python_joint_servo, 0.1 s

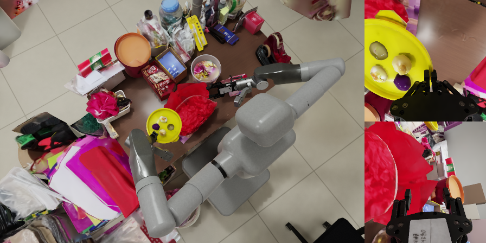R joints 30 85 -65 -133 -7 -12 -5, 325 -67 244, 47 85 -23, 46 -1 89, 55. L joints -3 124 14 -117 3 -51 -34, 302 311 251, 10 -30 -95, -29 90 -32, 4. Camera 8 364 1467, 22 -17 -96, -62 -78 0
right.servo_j([0.520, 1.492, -1.130, -2.319, -0.124, -0.202, -0.083])
right.gripper.move(0.055)
left.servo_j([-0.054, 2.164, 0.246, -2.044, 0.058, -0.882, -0.595])
left.gripper.move(0.004)

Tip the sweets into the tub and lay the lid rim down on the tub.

right.servo_j([0.505, 1.427, -1.148, -2.312, -0.260, -0.166, -0.137])
right.gripper.move(0.054)
left.servo_j([0.081, 2.180, 0.087, -2.055, -0.010, -0.815, -0.618])
left.gripper.move(0.000)
